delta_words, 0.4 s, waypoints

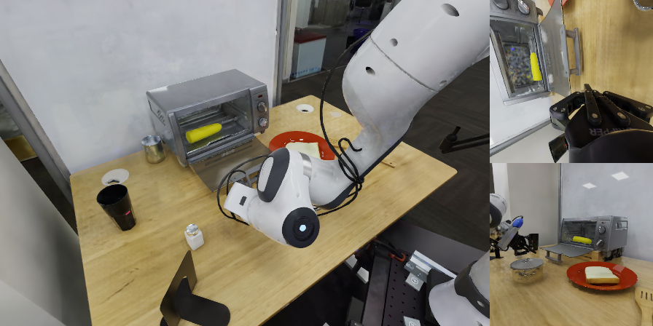R -24 559 487, -34 61 72, 29 79 -54, 0. Camera 615, 0 65 76, 100 0 0

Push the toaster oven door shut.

R left 20 down 18 away 24 tipaway 1 tipleft 2 open 1
